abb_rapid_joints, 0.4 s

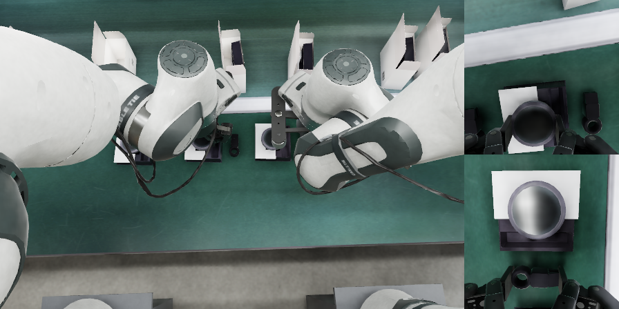R joints 3 17 13 -150 -17 166 -55, 401 -169 16, 0 0 -100, 100 -6 0, 57. L joints -21 18 -8 -142 7 159 -26, 409 71 36, 0 0 -100, -17 -99 0, 53. Camera 120 11 852, 29 -1 -96, -3 -100 0
T_ROB_R: MoveAbsJ [2.8,16.6,13.4,-149.8,-17.2,165.6,-54.8], vmax, fine, tool0;
T_ROB_R: g_MoveTo 56.5;
T_ROB_L: MoveAbsJ [-20.7,17.9,-8.4,-141.8,7.4,159.0,-26.5], vmax, fine, tool0;
T_ROB_L: g_MoveTo 53.1;

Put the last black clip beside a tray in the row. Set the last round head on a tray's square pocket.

T_ROB_R: MoveAbsJ [2.8,17.0,13.2,-149.8,-17.6,165.8,-54.7], vmax, fine, tool0;
T_ROB_R: g_MoveTo 40.7;
T_ROB_L: MoveAbsJ [-20.5,17.5,-8.6,-142.0,7.0,158.7,-26.2], vmax, fine, tool0;
T_ROB_L: g_MoveTo 76.1;
